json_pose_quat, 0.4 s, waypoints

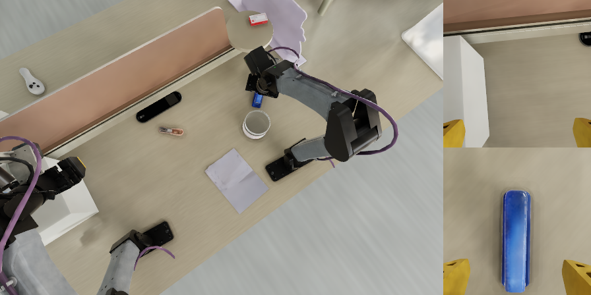R 304 -344 87, 34 -31 -89, -68 -74 0, 68. L 267 341 260, 56 0 -83, 0 -100 0, 78. Camera 2 3 800, 22 -12 -97, -47 -88 1
{"right": {"position": [0.304, -0.344, 0.087], "rotation": [0.087, 0.905, -0.352, 0.221], "gripper": 0.068}, "left": {"position": [0.267, 0.341, 0.260], "rotation": [0.001, 0.956, 0.001, 0.293], "gripper": 0.078}}

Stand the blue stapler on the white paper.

{"right": {"position": [0.314, -0.350, 0.015], "rotation": [0.087, 0.907, -0.352, 0.217]}, "left": {"rotation": [0.000, 0.956, 0.001, 0.293], "gripper": 0.079}}
